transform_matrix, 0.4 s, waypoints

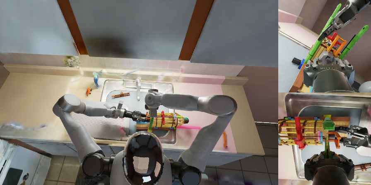R 426 -50 146, 26 1 -97, -5 100 -1, 19. L 373 -32 94, -8 -97 -21, -85 -4 52, 51. Camera -95 11 1228, 52 3 -85, 6 -100 1
right matrix: -0.965 -0.051 0.256 0.426 -0.051 0.999 0.008 -0.050 -0.256 -0.005 -0.967 0.146; gripper: 0.019
left matrix: 0.520 -0.851 -0.080 0.373 -0.220 -0.043 -0.974 -0.032 0.826 0.524 -0.210 0.094; gripper: 0.051

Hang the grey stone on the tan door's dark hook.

right matrix: -0.966 -0.049 0.255 0.426 -0.048 0.999 0.012 -0.050 -0.255 0.000 -0.967 0.146; gripper: 0.000
left matrix: 0.515 -0.854 -0.077 0.373 -0.226 -0.048 -0.973 -0.031 0.827 0.518 -0.217 0.088; gripper: 0.010
